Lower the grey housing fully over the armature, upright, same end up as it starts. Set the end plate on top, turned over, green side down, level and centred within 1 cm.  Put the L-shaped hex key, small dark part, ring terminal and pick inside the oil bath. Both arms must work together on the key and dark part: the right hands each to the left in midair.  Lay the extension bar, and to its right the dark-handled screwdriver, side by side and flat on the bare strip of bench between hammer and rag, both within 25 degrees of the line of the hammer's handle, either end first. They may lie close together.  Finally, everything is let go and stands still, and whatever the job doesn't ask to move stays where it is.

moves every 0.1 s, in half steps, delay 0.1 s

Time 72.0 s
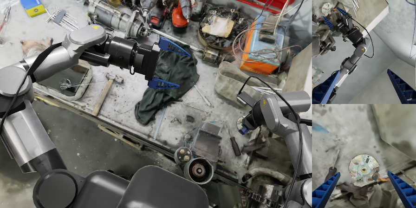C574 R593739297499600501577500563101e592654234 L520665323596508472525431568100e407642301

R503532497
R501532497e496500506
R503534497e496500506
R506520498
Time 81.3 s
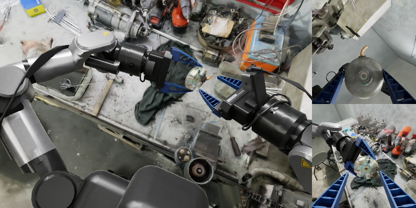C574 R533644306440546565578516561054e602639208 L528660315596508472525430567077e408639301

R502496499500500500488
hold
hold
hold
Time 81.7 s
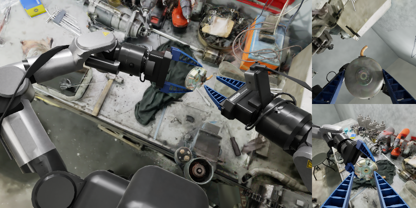C574 R534643306440546565578516561042e602638207 L528660315596508472525430567077e408639301

hold
R519536499493504494500e501502493
R565630489473514476500e504506479
R620732460449526460500e508512467
R647766420435528453500e507514460
R639734396438524459500e505510464
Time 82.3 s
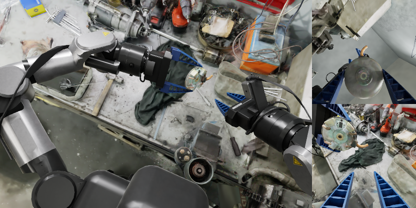C574 R555682298465577554589510544042e603640203 L528660315596508472525430567077e408639301

R592646414459516474500e504506472
R537560459483506490500e501504487
R507514491
R501504497
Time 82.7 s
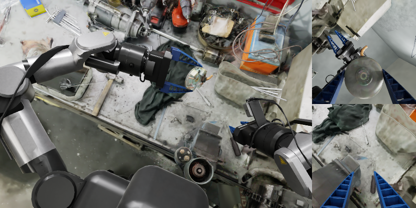C574 R567700288478588541593507536042e603641199 L528660315596508472525430567077e408639301

R501504497
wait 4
R510526492495502498500e501506502
R534586473481508491500e503520507
R556652440467512483500e503538514
R559680413460512482500e503550512
